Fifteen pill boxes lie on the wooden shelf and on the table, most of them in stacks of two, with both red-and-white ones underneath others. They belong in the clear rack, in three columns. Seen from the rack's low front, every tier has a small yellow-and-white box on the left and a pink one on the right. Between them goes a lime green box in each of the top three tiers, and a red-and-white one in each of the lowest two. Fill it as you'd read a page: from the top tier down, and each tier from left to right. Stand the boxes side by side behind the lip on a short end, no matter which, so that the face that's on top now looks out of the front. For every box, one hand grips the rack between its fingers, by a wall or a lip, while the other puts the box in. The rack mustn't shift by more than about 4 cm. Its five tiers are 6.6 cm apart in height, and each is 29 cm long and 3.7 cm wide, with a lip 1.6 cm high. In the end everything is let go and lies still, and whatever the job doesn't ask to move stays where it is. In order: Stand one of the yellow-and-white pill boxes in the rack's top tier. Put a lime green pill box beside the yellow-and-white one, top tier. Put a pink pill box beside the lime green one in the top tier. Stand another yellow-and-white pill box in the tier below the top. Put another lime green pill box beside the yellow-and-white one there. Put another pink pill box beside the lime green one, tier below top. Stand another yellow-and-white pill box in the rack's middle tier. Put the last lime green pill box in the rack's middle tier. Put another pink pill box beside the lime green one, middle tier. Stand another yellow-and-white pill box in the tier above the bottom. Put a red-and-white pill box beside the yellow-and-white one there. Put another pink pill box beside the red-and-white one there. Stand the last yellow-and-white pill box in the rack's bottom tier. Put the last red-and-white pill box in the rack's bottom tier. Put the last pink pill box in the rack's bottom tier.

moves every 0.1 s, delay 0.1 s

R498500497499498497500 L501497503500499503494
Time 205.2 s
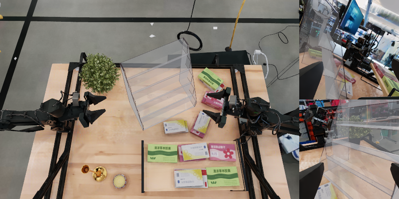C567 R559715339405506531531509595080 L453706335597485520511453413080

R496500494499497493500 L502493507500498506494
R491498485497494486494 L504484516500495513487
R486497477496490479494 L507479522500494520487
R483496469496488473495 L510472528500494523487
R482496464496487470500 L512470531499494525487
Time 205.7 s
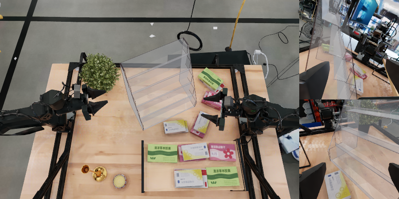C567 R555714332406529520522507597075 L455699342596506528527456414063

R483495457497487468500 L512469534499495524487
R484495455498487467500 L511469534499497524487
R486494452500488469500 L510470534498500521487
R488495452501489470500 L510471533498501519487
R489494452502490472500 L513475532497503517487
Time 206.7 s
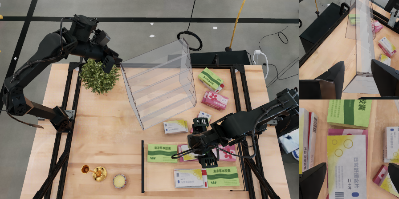C567 R542710289470595497490500600074 L471676372572567518545474414030

R499499494501500496500 L507499505498502501500
L502500502
hold
hold
hold
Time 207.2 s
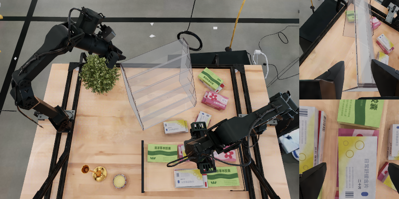C567 R541710286475597498489500599074 L473676374571569513542473413030

R499506502499501501500 L503505499500501500500
R497513502499501502500 L506510498
R497519501 L510516498
R498521500 L510517498
R499518500 L508515500
R499514500 L505512499
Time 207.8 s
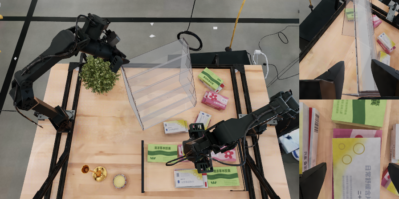C567 R541718287474597497490500600074 L477683373571569512541473413030

R499506499500500500494 L502506500500500500494
R500502500500500500494 L501502500500500500494
R500500500500500500487 L500499500500500500487
R500500500500500500487 L500500500500500500487
R500500499500500500487 L500500500500500500488
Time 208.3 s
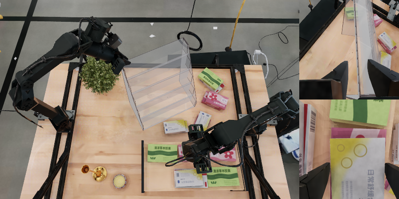C567 R540720286474596497490500600062 L478685373571569512541473413018

R500500500500499500487 L500501501500500500491
R500499500500500500487 L500500500500500500493
R500500500500500500487 L500501501500500501495
R500500500500500500494
R500500500500500500494
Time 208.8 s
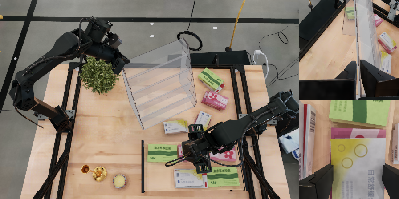C567 R540720287474597497490500600053 L478685373571569512542473413003

R500500500500500500494
R500500500500500500504 L501499499500500499504
R500493500
R501486500
R499478502501500502500
R497475505502501503500
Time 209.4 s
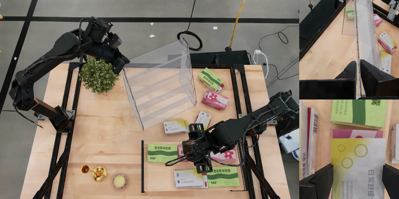C567 R540717287474596498490500600053 L478685373571569513541473413003

R487475515505504511500
R479478525508507517500
R468476538513511526500
R462472545517514531500
R459469550519517533500
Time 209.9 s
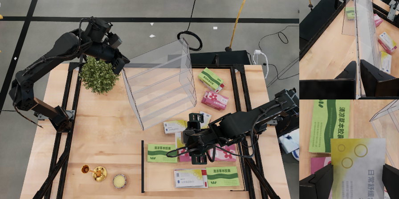C567 R530705298449584515504484599053 L478685373571569513541473413003

R460468552518518533500
R461468552517519532500
R463468551517521531500
R466469548515521529500
R470471545513520527500
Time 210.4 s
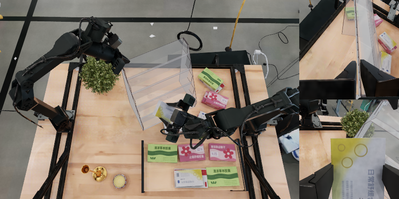C567 R510689324425535556547469582053 L478685373571569513541473413003

R475473542511519524500
R477474540510518523500
R479475539509517523500
R480476538508516523500
R483477536508514522500
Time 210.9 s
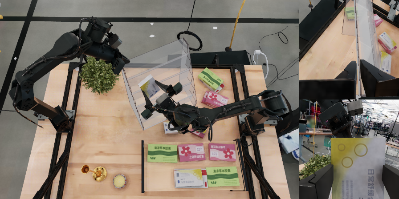C567 R496677345441493581580482557053 L478685373571569513541473413003

R485478534508512521500
R490484524506508515500
R495490516505505510500
R498495506502502505500
R499498503
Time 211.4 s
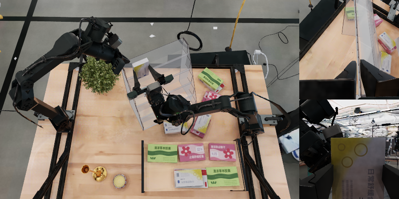C567 R491669358459470586590501543053 L478685373571569513541473413003

R500497500
R500499499
hold
hold
hold
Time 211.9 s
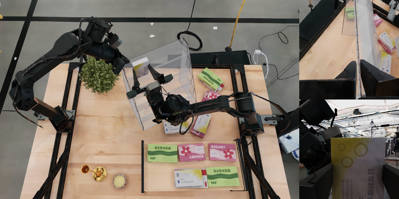C567 R491669358460470586590501543053 L478685373571569513541473413003

R498500505
R496500509
R493501514
R493501517
R492503517
R492506516
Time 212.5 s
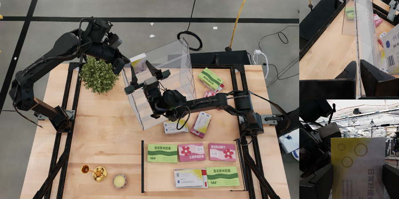C567 R488670364460470587591501542053 L478685373571569513541473413003

R494511512
R495516508
R497517503
R499517501
R500512499
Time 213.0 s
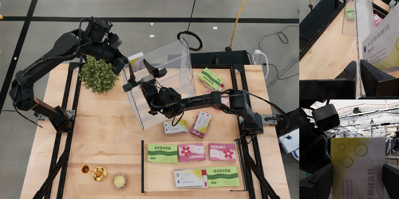C567 R486677368460470587591501542053 L478685373571569513541473413003

R500510500
R499505500499500499516
R500502500499500499516
R500502500500500500511
hold
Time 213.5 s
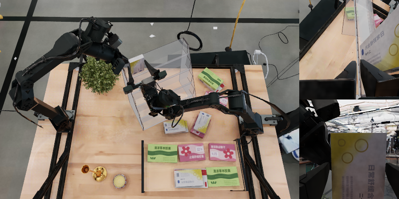C567 R486680368460472587591501542067 L478685373571569513541473413003

hold
hold
hold
R502499494
R505498488
R508498478498499498500
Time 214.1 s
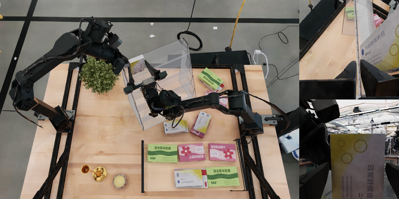C567 R487680367460471587590501543067 L478685373571569513541473413003

R510499472497498496500
R509508464494493488509
R507516459491488482509
R507521457490485479508
R508522456490484478500
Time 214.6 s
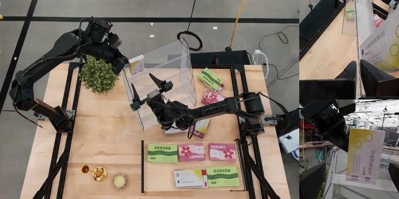C567 R491683350446488583584489553076 L478685373571569513541473413003

R510521455490483478500
R511522455489482478500
R514524452487481477500
R516525449485480475500
R520526443482479473500
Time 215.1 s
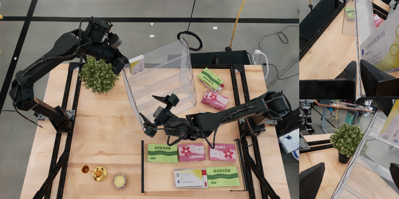C567 R496695326427529561556475579078 L478685373571569513541473413003

R523527440480478471500
R525528440479480470500
R526527440479481469500
R523522448482485473500
R519518457485488477500
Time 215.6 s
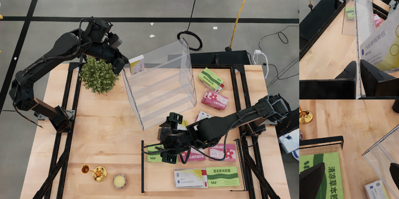C567 R508708297442579518516489598078 L478685373571569513541473413003

R512512473491493486500
R508507482494495491500
R503503493497498496500
R501500498
hold
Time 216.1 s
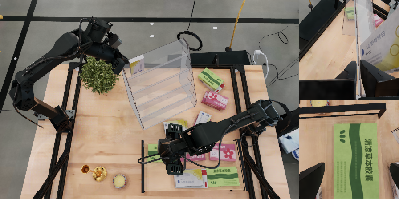C567 R513713286458591502505501600078 L478685373571569513541473413003

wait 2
R499504500
R499510499501501501500
R497515500
R497518500
R497519500
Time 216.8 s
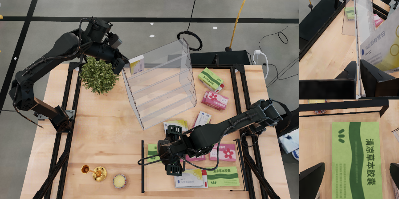C567 R513717286457590503506500600078 L478685373571569513541473413003

R497519501
R498514500
R499510500499500499500
R500505500499499499494
R500503500500499500494
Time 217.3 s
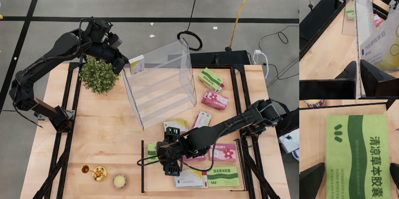C567 R512724286457590503506500600077 L478685373571569513541473413003

R500500500500500500487
R500500500500500500487
R500499500500500500487
R500500501500500500487
R499500501500501500494
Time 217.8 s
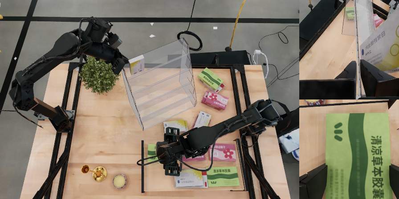C567 R512725286458591502506500600065 L478685373571569513541473413003

R500500500500500500494
R499499500500500501494
R500500501500500500504
hold
R500493500
